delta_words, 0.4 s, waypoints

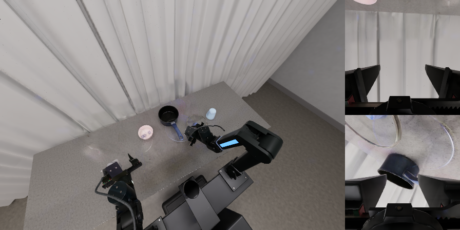R 126 755 328, -44 63 64, -49 42 -76, 54. L -251 578 96, -49 34 80, -85 0 -52, 85. Camera 884, 0 85 52, 100 0 0

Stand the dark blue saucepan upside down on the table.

R left 59 up 21 near 37 tipnear 7 cw 27 tipleft 25 open 1 L right 0 tipaway 0
